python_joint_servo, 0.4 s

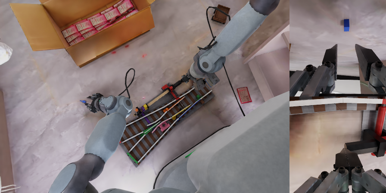R joints 17 67 -126 93 -32 -12 -14, 338 -151 51, 17 19 -97, -7 98 18, 0. L joints 30 -53 50 -75 84 21 60, 510 312 69, 58 40 -71, -58 82 -1, 27. Camera 151 199 1089, 21 -14 -97, -55 -84 0
right.servo_j([0.303, 1.165, -2.199, 1.628, -0.566, -0.208, -0.248])
right.gripper.move(0.000)
left.servo_j([0.531, -0.924, 0.879, -1.307, 1.465, 0.362, 1.055])
left.gripper.move(0.027)

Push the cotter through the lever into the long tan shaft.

left.servo_j([0.548, -0.969, 0.837, -1.228, 1.468, 0.350, 1.048])
left.gripper.move(0.026)
